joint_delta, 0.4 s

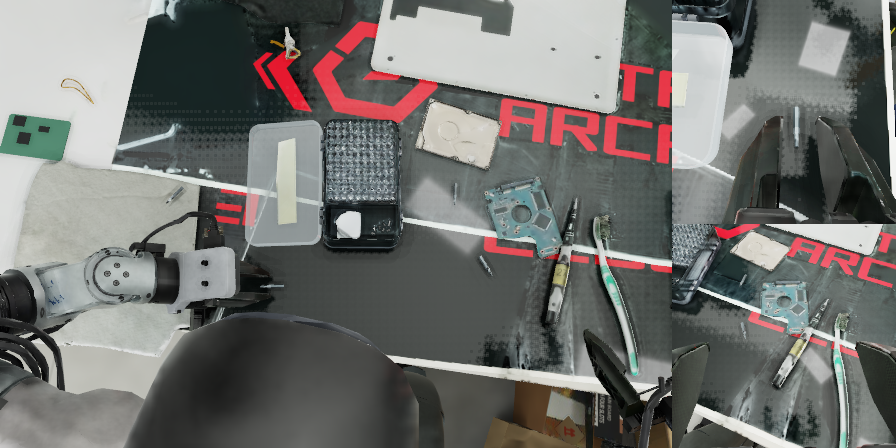R joints 10 -36 -66 -48 16 73 84, 173 -268 169, 73 38 -57, 41 -91 -7, 82. L joints -56 89 -100 -19 -44 -23 -18, 167 94 23, 15 -80 -57, -98 -19 1, 19. Camera 106 -5 692, 22 4 -98, 17 -99 0

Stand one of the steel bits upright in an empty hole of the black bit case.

L507486499516499493503501
